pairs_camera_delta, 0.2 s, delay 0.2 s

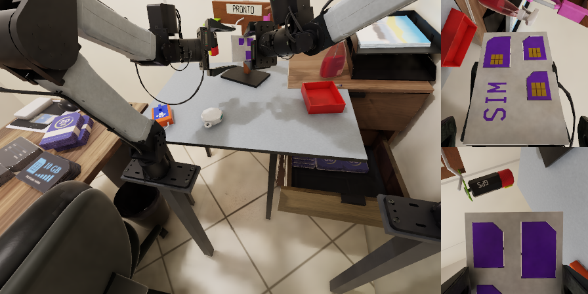R 81 -288 581, -44 -31 84, 8 92 38, 67. L 29 -274 556, 97 -14 20, -5 -92 -39, 89. Camera 438, -14 -67 -73

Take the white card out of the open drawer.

R: position x=+1 y=+0 z=+0 rotation rx=-0.1 ry=+0.0 rz=+0.0 grip=-41 | L: position x=+0 y=+0 z=+0 grip=-43
